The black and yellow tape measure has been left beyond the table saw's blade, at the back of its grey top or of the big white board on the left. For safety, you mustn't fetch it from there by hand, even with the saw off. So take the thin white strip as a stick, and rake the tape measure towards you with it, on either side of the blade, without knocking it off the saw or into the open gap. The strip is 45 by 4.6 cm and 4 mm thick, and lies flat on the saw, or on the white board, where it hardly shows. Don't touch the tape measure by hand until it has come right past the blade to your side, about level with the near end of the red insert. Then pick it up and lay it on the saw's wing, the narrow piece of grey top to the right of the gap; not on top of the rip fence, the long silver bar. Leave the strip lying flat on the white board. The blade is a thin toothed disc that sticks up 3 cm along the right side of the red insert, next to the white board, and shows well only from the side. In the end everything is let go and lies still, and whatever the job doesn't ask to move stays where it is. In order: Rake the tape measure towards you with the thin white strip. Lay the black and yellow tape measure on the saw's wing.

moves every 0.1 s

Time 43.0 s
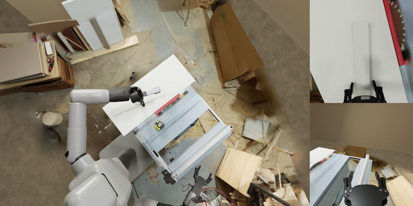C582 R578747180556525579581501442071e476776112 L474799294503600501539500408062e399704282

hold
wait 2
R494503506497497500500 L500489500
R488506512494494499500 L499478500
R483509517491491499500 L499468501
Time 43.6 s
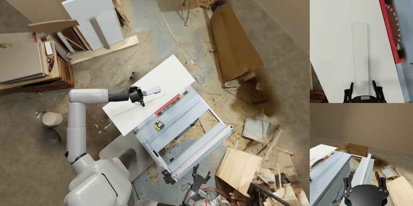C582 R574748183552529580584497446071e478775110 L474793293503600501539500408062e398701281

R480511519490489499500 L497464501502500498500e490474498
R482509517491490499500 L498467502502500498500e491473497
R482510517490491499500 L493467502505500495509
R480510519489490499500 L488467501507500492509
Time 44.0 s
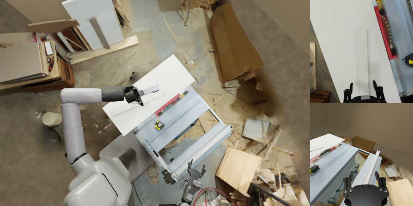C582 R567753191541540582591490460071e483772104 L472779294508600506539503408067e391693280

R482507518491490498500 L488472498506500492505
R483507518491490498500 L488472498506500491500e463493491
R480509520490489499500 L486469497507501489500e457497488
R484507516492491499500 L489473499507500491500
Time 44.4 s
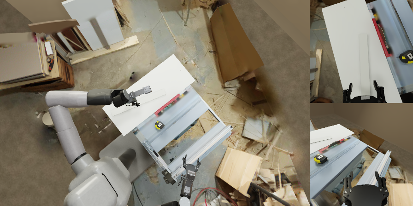C582 R559756198529551581596484475071e491769100 L467768293520597516539507408070e376692277

R483508518491490498500 L495487499503500496500
R479511522488488498500 L499497498
R485507516492491499500
R486506516492491498500
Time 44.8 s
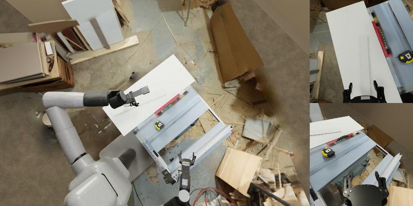C582 R552760205519561577598480491071e501764099 L466766293522596517539507408070e373692276

R480510520489489498500
R485506515492492498500 Le500492498
R486506516492491498500e528480503 Le500491498
R480510521489488499500e536474508 L500498502
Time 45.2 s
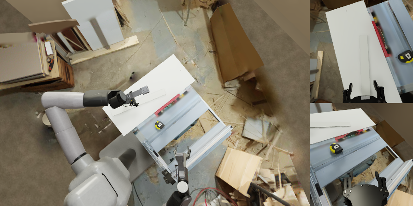C582 R543764212509570570597479508071e511758101 L466766293522596517540507408070e373690275

R487506514492492498500
R487504515492492498500
R480510520489489498500
R487505517492491498500
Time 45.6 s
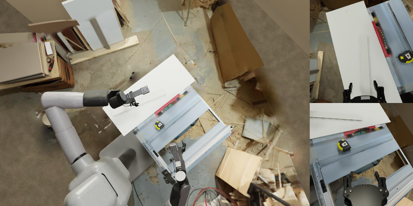C582 R536768219502579561595480524071e522750108 L466766293522596517539507408070e373690275

R486504517492491498500e524476519
R481508521490489498500e527470527
R488505515492492498500
R487504517492492498500
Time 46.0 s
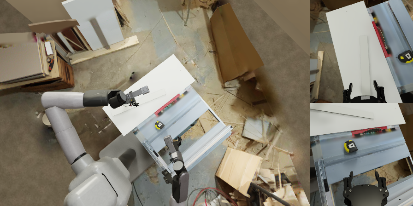C582 R530772225495586550591482539071e530741117 L466766293522596517539507408070e373690275

R481509521489488498500
R485505517493491499500e514476527
R487504518493492498500e512472528
R484509520489489497500
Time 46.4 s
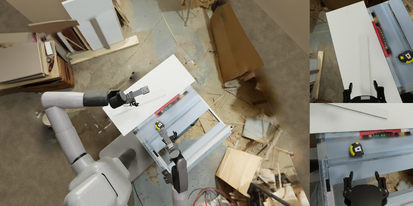C582 R522776232490592537584488553071e534733129 L466766293522596517539507408070e373690275

R485504517492491498500
R488503516493492498500
R486507517492491498500
R484507517493491498500e499473534
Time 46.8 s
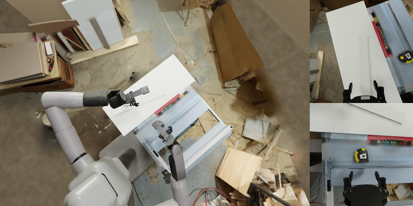C582 R515779239487596525576493565071e535726143 L466766293522596517539507408070e373690275

R492503510496495499500e502475519
R499501508496497498500
R495502509496496499500
R492503509496495499500
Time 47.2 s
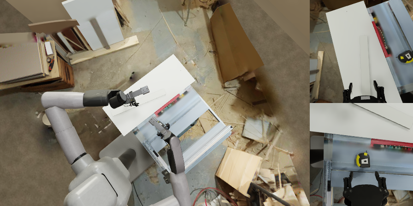C582 R512780242487597518572497570071e534719151 L466766293522596517539507408070e373690275

R494503507497496499500e497481515
R495502506497497499500e498480513
R500501504497498497500
R497501505498498499500
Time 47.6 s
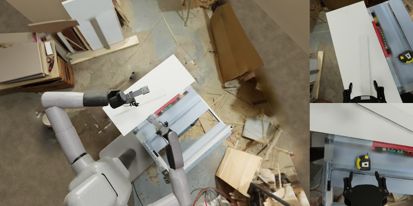C582 R510781244487598514569499573071e533713156 L466766293522596517539507408070e373690275

R496502505498497500500
R497502504498497500500e497482511
R498501502e498483507
R505498501
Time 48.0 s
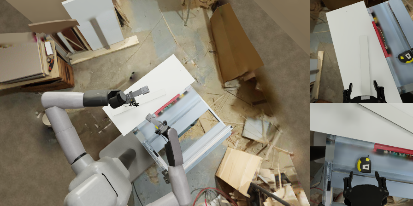C582 R509781245486598512566501575071e532710159 L466766293522596517539507408070e373690275

R502499501
hold
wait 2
R499514502
R498524503
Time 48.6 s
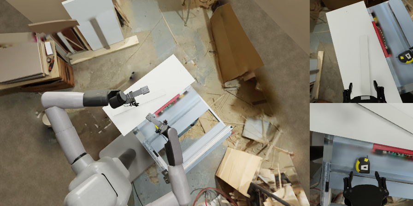C582 R509784246487598512566500575071e531710160 L466766293522596517539507408070e373690275

R497523501
R497519501e497502505
R498518502e497500505
R500516500
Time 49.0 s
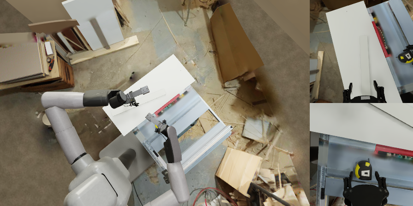C582 R508792247487598512566500575071e530713161 L466766293522596517539507408070e373690275

R498512501
R497511500
R498508500
R499508500
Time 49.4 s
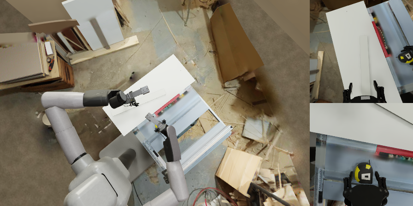C582 R508795247487598512567500575071e529714162 L466766293522596517539507408070e373690275

R499508500
R499509500e498499503
R499508500e498498503
R501504500
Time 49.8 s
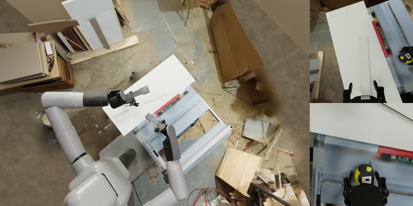C582 R507798247486598511566500575071e529715163 L466766293522596517539507408070e373690275

R500501501500500499460
R500501500500500500460
R500501500500500500460
R500500500500501500460
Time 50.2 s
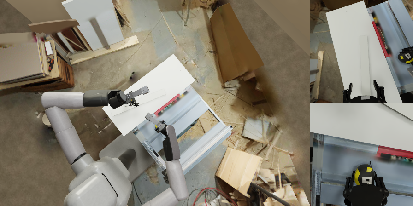C582 R507798248487598512566500575056e529715163 L466766293522596517539507408070e373690275

R500500500500501500460
R500500500500500500460
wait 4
R503490496
R506479492
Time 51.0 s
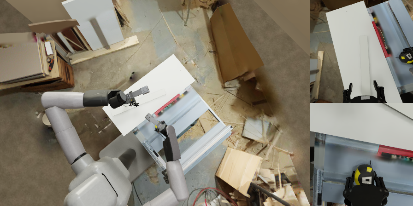C582 R507796246487599511566501575056e530713161 L466766293522596517539507408070e373690275

R515475486
R519477480
R520481478
R521484477
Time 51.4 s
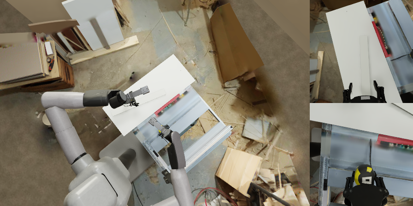C582 R514788238487598511566501575056e535708153 L466766293522596517539507408070e373690275

R522487475
R523489475
R523491474e508485473
R524493473e507485472
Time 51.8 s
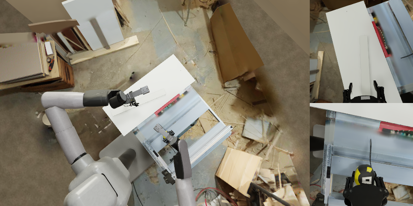C582 R523785228486598511566501575056e538704142 L466766293522596517539507408070e373690275

R525493473
R523495473
R524498472
R523499473
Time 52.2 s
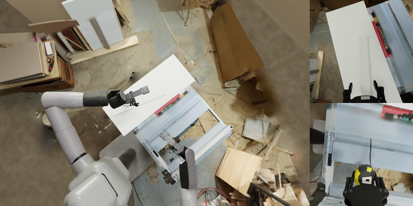C582 R532784217487598511566500575056e540701131 L466766293522596517539507408070e373690275

R523500473
R523501472
R523503473e499491477
R522505473e498492479
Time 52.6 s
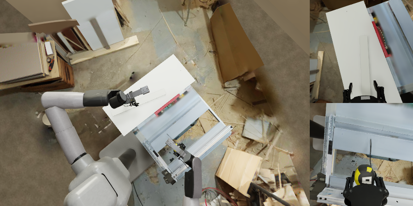C582 R541785206486598511566501575056e540700121 L466766293522596517539507408070e373690275

R524506473
R523507474
R520511476
R517513479
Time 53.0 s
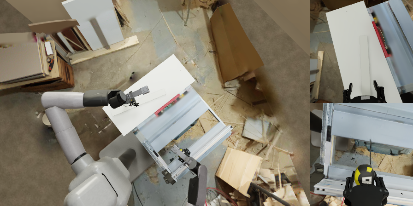C582 R549789196487598512566500575056e540700114 L466766293522596517539507408070e373690275

R513514483
R511511486
R508508490
R505509493e500496500
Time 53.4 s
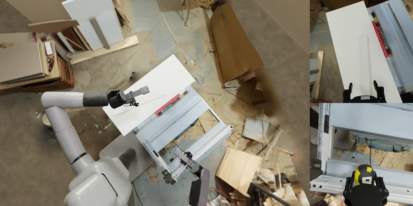C582 R553793191487598512567500575056e539701111 L466766293522596517539507408070e373690275

R503509496e500495502
R504507497
R503505499
R502506498
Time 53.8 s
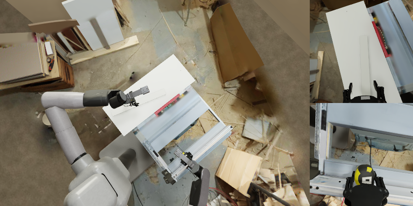C582 R554796190487598512567500575056e539700112 L466766293522596517539507408070e373690275

R501504498
R501504499
R502506499
R501506498
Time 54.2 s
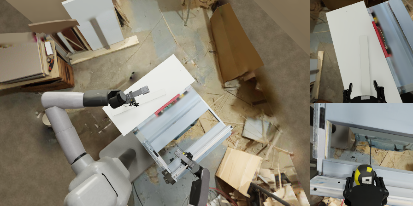C582 R555798189487598512567500575056e539701112 L466766293522596517539507408070e373690275

R500503499
Re500496502
Re500496502
hold
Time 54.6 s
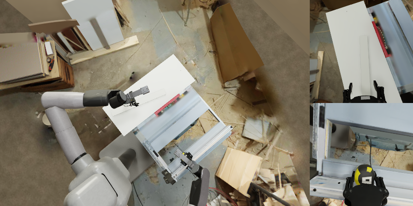C582 R554798189487598511567500575056e539700112 L466766293522596517539507408070e373690275

hold
hold
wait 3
R500500500500500500516
R500500500500500500516
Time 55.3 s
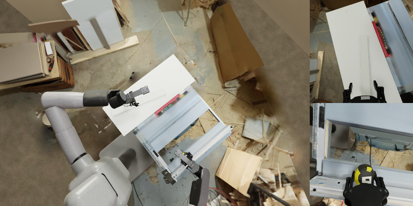C582 R555798189487598512567500575062e539700112 L466766293522596517539507408070e373690275

R500500500500500500513
hold
hold
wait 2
R500489500
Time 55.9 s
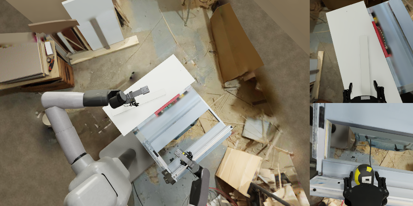C582 R554798189487598511567500575070e539699112 L466766293522596517539507408070e373690275

R500478500
R501463498
R501453496
R501452486
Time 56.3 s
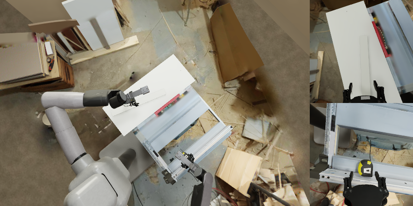C582 R554783187486598510566501575070e537695107 L466766293522596517539507408070e373690275

R499456477
R499460471
R499461469
R500476482e490492480
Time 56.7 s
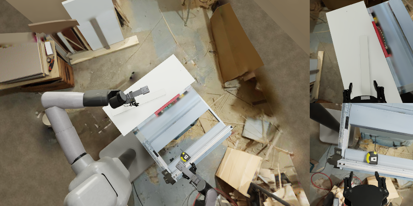C582 R553768176486598511567501575070e533692095 L466766293522596517539507408070e373690275

R501491496e496493494
hold
hold
hold
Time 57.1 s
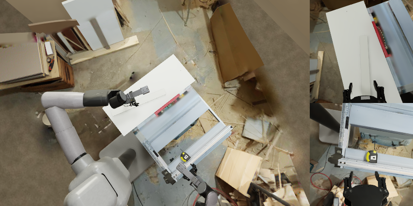C582 R553767175487598512567500574070e532690094 L466766293522596517539507408070e373690275

hold
hold
hold
hold
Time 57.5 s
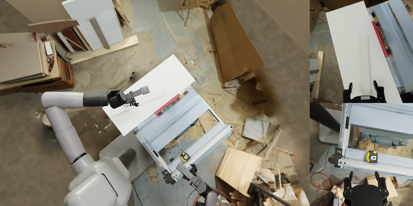C582 R553767175487598511567500574070e532690094 L466766293522596517539507408070e373690275

hold
hold
hold
hold
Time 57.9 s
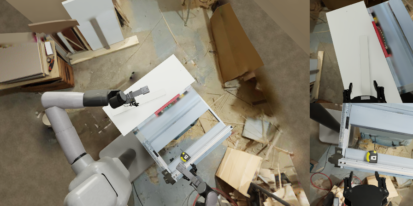C582 R553767175487598511567500575070e532690094 L466766293522596517539507408070e373690275

hold
hold
hold
hold
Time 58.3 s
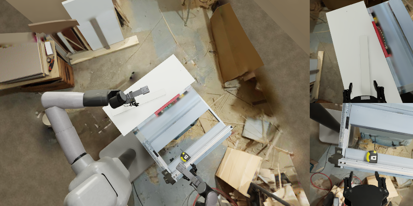C582 R553767175487598511567500575070e532690094 L466766293522596517539507408070e373690275

done
